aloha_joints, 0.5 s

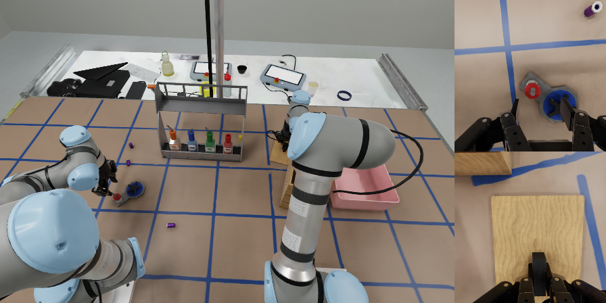R joints 82 -54 90 -127 -90 188, 682 -340 20, 0 1 -100, 27 96 0, 17. L joints -64 -78 -138 -53 90 -61, 362 405 106, 2 2 -100, 100 -6 1, 57. Camera -110 -63 949, 63 1 -78, 4 -100 1
[-1.110, -1.370, -2.404, -0.918, 1.563, -1.058, 0.64, 1.426, -0.943, 1.563, -2.210, -1.574, 3.274, 0.19]

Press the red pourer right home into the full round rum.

[-1.091, -1.355, -2.413, -0.941, 1.554, -1.074, 0.65, 1.426, -0.943, 1.563, -2.210, -1.574, 3.274, 0.00]
